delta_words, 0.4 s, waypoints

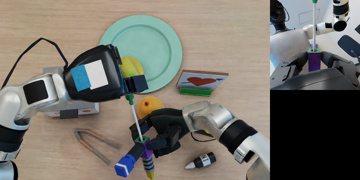R 5 564 39, -57 -55 -61, -80 55 24, 23, tips -7 65 133, -8 96 127, -46 39 61. L -25 475 139, 39 90 20, 92 -39 -1, 13, tips 1 75 122, 2 95 128, 44 45 57. Camera 728, -2 96 27, 100 2 0

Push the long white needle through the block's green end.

R right 0 close 21t500501500i500501500 L right 9 down 28 near 33 tipaway 0 close 13i500500500
